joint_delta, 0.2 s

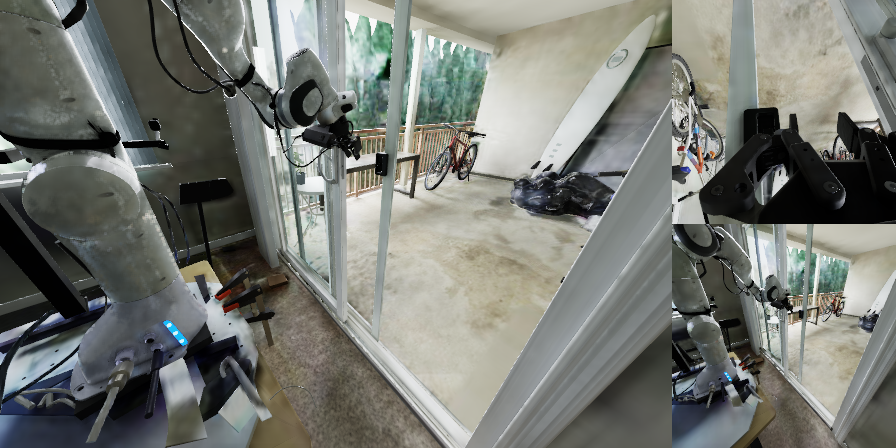R joints 1 -1 4 -134 -3 173 13, 648 59 310, 63 6 -78, 4 99 11, 44. Camera 70 -498 437, 59 67 -45, 74 -67 -3

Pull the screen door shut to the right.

R495557500577503459482501
